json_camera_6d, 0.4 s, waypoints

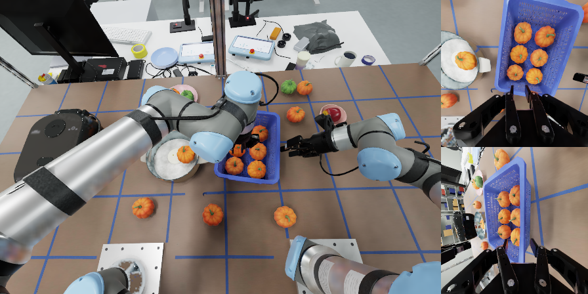R 263 18 703, -63 24 74, 77 37 52, 57. L 61 9 641, 5 43 90, 100 -5 -3, 30. Camera 806, -5 -43 -90
{"right": {"position": [0.263, 0.018, 0.703], "rotation": [0.148, -0.895, 0.421, 0.766, 0.373, 0.524], "gripper": 0.057}, "left": {"position": [0.061, 0.009, 0.641], "rotation": [-0.030, -0.902, 0.430, 0.998, -0.049, -0.034], "gripper": 0.030}}

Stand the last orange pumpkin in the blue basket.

{"right": {"position": [0.281, -0.002, 0.650], "rotation": [0.147, -0.897, 0.418, 0.768, 0.370, 0.523], "gripper": 0.057}, "left": {"position": [0.061, 0.009, 0.641], "rotation": [-0.029, -0.903, 0.429, 0.998, -0.049, -0.035], "gripper": 0.029}}
